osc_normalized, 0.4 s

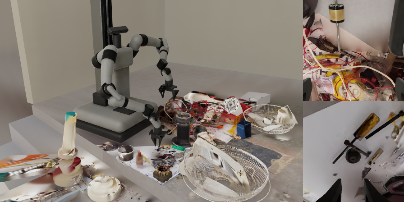R 403 -108 52, 0 0 -100, 95 32 0, 24. L 298 185 274, -2 -1 -100, -100 -4 2, 89. Camera 1288 -1432 938, -54 77 -34, 82 58 0

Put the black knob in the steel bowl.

[0.005, -0.001, -0.032, 0.000, 0.000, 0.000, 0.45, 0.000, 0.000, 0.000, 0.000, 0.000, 0.000, -0.98]
